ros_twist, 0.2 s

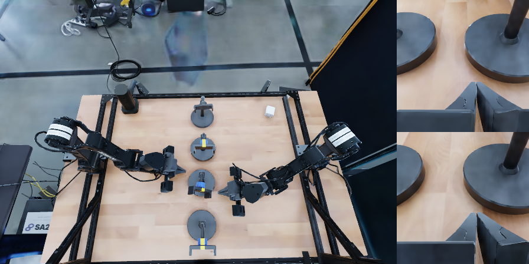R -120 -74 27, 1 82 -57, 100 -2 0, 0. L -27 84 27, 0 -82 -57, -100 0 0, 0. Camera -261 18 923, 42 0 -91, -2 -100 0

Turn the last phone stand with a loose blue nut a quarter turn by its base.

right_twist: {linear: {x: -0.027, y: 0.095, z: -0.032}, angular: {x: 0.00, y: 0.00, z: 0.00}}
right_gripper: {position: 0.000}
left_twist: {linear: {x: 0.032, y: -0.095, z: -0.036}, angular: {x: 0.00, y: -0.03, z: -0.02}}
left_gripper: {position: 0.000}
